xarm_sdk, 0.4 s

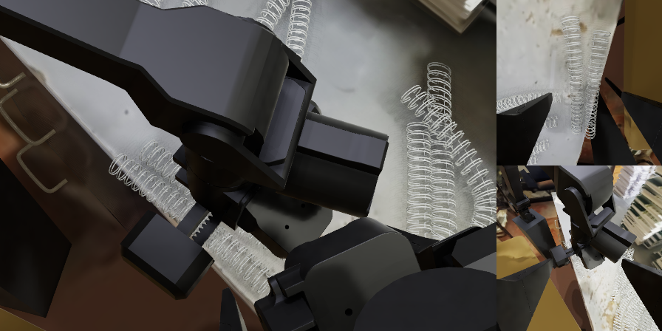R 138 -79 278, 30 70 -65, 92 -38 1, 86. L 177 33 59, -3 4 -100, -99 -11 2, 86. Camera 45 -119 714, 25 23 -94, 68 -74 0
right.set_servo_cartesian([138.3, -78.8, 277.8, 178.9, -49.4, 68.2])
right.set_gripper_position(850)
left.set_servo_cartesian([177.3, 33.3, 59.5, 178.7, 2.2, -83.9])
left.set_gripper_position(850)

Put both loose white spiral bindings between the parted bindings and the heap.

left.set_servo_cartesian([177.9, 31.4, 47.5, 179.1, 1.7, -83.9])
left.set_gripper_position(802)
